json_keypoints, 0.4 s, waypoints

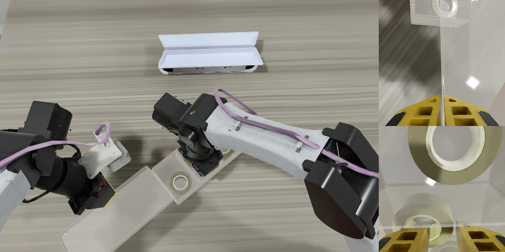R 260 18 29, -1 -1 -100, -79 -61 2, 24. L 171 203 135, -7 -47 -88, -73 -57 37, 2. Camera 39 51 766, 39 -2 -92, -4 -100 0
{"right": {"points": [261.6, 19.2, 148.6, 277.6, 31.6, 28.2, 242.4, 4.7, 28.9]}, "left": {"points": [179.4, 259.8, 240.1, 163.2, 196.7, 138.8, 179.0, 209.1, 130.9]}}

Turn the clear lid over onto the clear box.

{"right": {"points": [244.6, 6.2, 212.1, 275.5, 30.1, 96.4, 240.3, 3.2, 90.1]}, "left": {"points": [179.4, 259.9, 240.1, 163.7, 197.2, 138.5, 178.4, 208.6, 131.2]}}
